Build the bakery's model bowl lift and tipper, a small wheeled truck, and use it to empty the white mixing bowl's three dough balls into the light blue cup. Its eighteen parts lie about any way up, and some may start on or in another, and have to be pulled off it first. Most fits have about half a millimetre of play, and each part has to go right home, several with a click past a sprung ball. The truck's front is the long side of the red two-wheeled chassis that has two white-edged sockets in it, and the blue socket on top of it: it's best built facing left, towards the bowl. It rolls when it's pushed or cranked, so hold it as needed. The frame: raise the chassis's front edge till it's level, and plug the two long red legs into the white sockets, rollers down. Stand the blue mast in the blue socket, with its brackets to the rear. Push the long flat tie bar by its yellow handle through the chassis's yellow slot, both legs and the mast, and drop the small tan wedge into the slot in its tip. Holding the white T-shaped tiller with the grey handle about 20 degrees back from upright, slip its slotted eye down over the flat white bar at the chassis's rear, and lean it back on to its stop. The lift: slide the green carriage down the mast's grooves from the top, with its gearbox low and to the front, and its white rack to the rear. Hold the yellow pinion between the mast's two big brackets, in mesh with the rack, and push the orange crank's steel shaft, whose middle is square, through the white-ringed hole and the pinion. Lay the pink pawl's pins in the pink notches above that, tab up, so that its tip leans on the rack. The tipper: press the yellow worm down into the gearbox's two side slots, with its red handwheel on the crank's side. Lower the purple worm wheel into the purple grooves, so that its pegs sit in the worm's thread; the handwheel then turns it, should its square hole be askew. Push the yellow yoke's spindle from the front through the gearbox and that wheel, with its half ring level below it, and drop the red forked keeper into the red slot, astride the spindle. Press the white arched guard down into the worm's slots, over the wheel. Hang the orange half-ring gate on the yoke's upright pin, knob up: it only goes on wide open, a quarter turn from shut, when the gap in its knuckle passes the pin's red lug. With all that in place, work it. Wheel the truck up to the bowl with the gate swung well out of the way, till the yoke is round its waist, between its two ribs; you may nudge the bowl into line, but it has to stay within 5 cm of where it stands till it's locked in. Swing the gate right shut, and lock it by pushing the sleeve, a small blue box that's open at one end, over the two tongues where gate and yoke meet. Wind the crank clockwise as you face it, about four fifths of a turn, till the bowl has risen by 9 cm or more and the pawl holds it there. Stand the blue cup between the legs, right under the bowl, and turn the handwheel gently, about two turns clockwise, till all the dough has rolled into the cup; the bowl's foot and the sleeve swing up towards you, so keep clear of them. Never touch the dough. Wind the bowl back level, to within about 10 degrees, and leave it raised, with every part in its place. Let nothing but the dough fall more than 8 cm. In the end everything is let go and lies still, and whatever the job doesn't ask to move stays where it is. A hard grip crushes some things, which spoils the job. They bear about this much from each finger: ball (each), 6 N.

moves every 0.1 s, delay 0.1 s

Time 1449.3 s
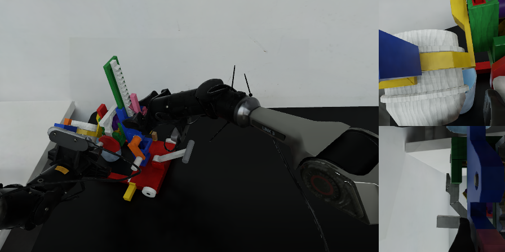C548 R458604355411538527470499404056 L437620339515545588595519474012

R501533493495498495490 L511470504507503500500
R500533492495498495490 L513471503507504501500
R500533492495498495490 L516472502508504501500
R500532491496498495490 L518473501508504501500
R500532491496499495490 L520474500507505501500
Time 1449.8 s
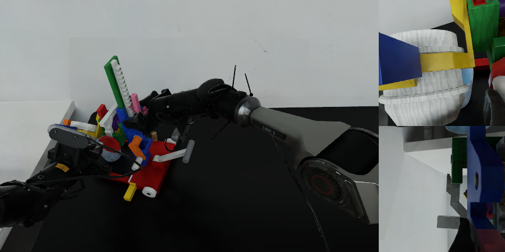C548 R459604355411537526471499404056 L438619338514548586595517475012

R499532491495499495490 L522476499507506501500
R498532491495499495490 L524477498507506502500
R498532491495499495490 L525479498506507502500
R498532491495500495490 L527482496506507503500
R498532492495500495490 L528485495505508502500
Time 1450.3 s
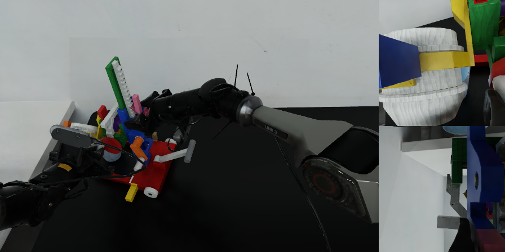C548 R459604354411538524473500404056 L439619337512551585596516477012

R497531492495501495490 L529487494505508503500
R496532492495501496490 L528487494505509502500
R496532493495501496490 L527490494504509502500
R495532494495501496490 L527492493504509502500
R495532494495501496490 L527495492503509503500
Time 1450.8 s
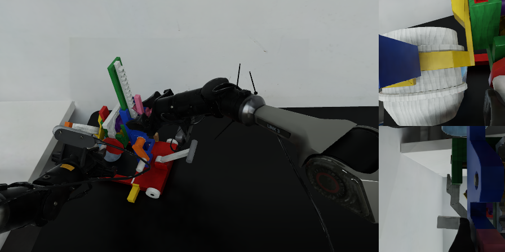C548 R461604354411538524474500403056 L440619337510551585596516479012

R495532494495502496490 L527495493503509502500
R496532496495502495490 L524493495504509502500
R497532497495502495490 L521493496504508501500
R497532497495503495490 L521493496504509501500
R496532497495503496490 L522492496504509502500
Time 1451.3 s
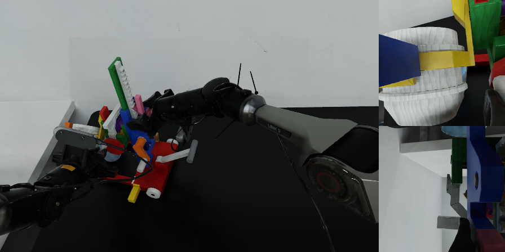C548 R461604353410538523475500403056 L440620337509551586596517480012

R496532497495503496490 L521492496504508502500
R496532497495502495490 L521493496504509502500
R496532497495502495490 L521493496504509502500
R496532497495503496490 L521493496504509502500
R496532497495503496490 L521493496504509502500
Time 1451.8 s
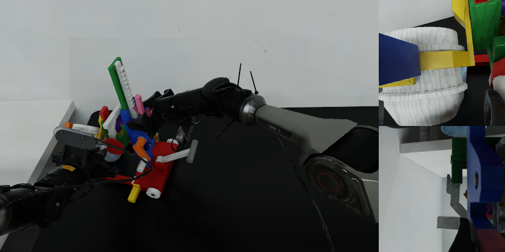C548 R461604353411538523475500403056 L441619337509550586596517480012

R496532497495503496490 L521493496504509502500
R497530497496503496490 L518494497504508502500
R497528498496502496490 L515496498504508502500
R498525498496502496490 L511497499504508502500
R498523498496503497490 L509499500504508502500
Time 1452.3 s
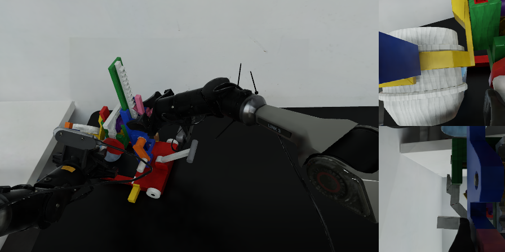C548 R461604353411538523474500403056 L441620337510549586596517479012

R498523498496502497490 L509499499503507502500
R499522498497502497490 L507500499502506502500
R499520498497502497490 L505501499502505502500
R499519498498502497490 L504501500502505502500
R500517498498501497490 L501502500502504501500
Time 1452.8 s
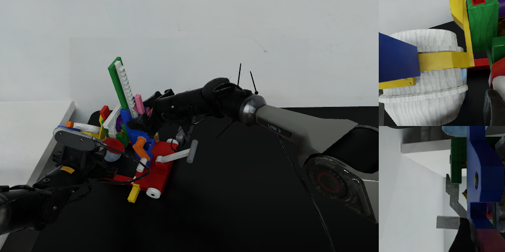C548 R461604354411538524474499404056 L440620337513548587595518476012

R500516499498501497490 L499503500502503501500
R501515499498501497490 L499503500
R501515498498501497490 L500503499
R501515498498501497490 L502503498
R501515498498500497490 L502503498
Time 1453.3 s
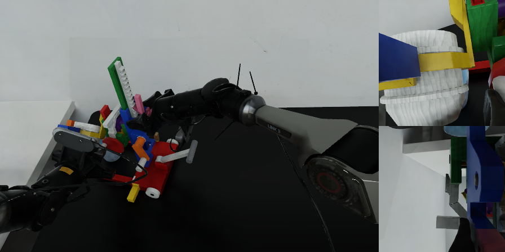C548 R461604354411538525472499404056 L440620338514546588595520474012

R501515498498500497490 L502503498
R501515498498500497490 L502503498
R501515498498500497490 L502503498
R501514498498500498490 L502503498
R501513498 L502503498
R501513498 L503503497
R501512498 L503503497
R501512498 L502503497
R501512498 L501502498499501500519
R501512498 L501501499500500500519
R501512498 L500504498498500500511
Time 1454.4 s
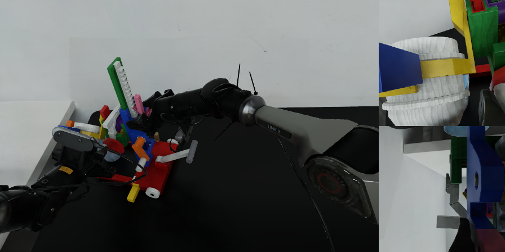C548 R461604354411538525472500404056 L440618339515543589595519475024

R501512499 L500511494495501502500
R501512499 L497509484494500502500
R501512499 L497505474493500502500
R501512499 L496503466493500502500
R501512499 L495506462491500502500
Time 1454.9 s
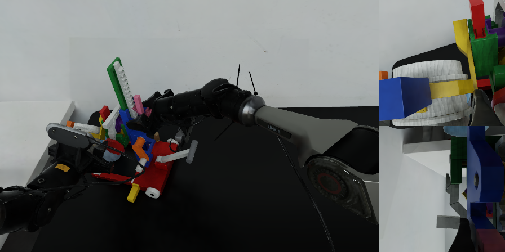C548 R461604354411538525473500404056 L440613338515538591595519476030

R501512499 L489490471494495499500
R501512499 L484473482497490496500
R501512499 L480464490498486491495
R501512499 L478462495498484488495
R501512499 L478469495496483484492
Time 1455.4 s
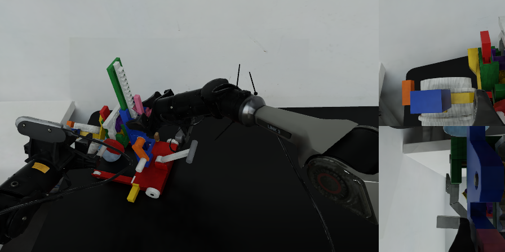C548 R461604354411538525473500404056 L436597334510531594598514485027

R501512499 L480475495494483483492
R501512499 L483483495492484481492
R501512499 L485487495491485481492
R501512499 L489492495491486480493
R501512499 L492495496490487479494
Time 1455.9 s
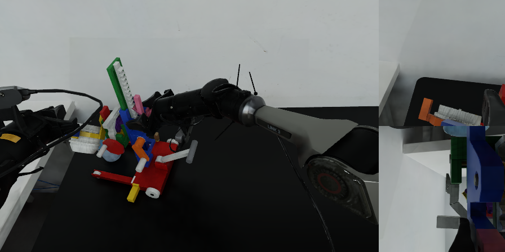C548 R461604354411538525473500404056 L430580336498528596599488506012

R501512499 L495499496489488479495
R501512499 L496501496489488479495
R501512499 L496504497488488480495
R501512499 L498507498487489480500
R501512499 L500512499486490480500
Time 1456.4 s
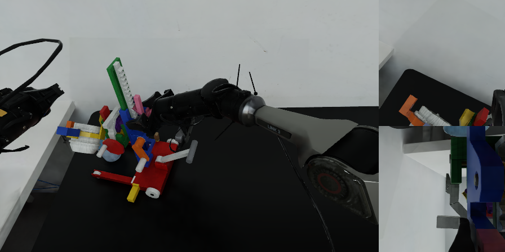C548 R461604354411538525473500404056 L428570338493533594588458521000

R501512499 L502516499485490480500
R501512499 L504519500484491479506
R501512499 L506520500483491479500
R501512499 L508522500483492479500
R501512499 L510524500482492479500
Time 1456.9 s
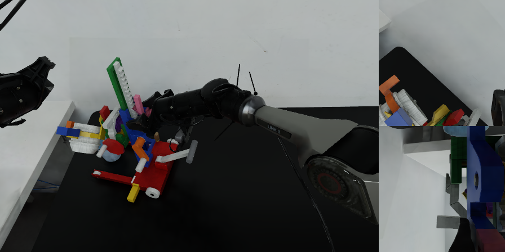C548 R461604354411538525473500404056 L429566342493542590569437535000

R501512499 L511526500481492480500
R501512499 L513527500481492480500
R501512499 L514529499480493480500
R501512499 L515530499480493480500
R501512499 L517532499479493481500
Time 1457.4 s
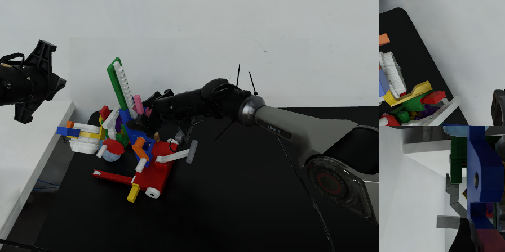C548 R461604354411538525473500404056 L432568346497555583543425551000

R501512499 L518533498478493482500
R501512499 L518535498477493482500
R501512499 L519536497477494483500
R501512499 L520538496476494483500
R501512499 L521539495476494484500
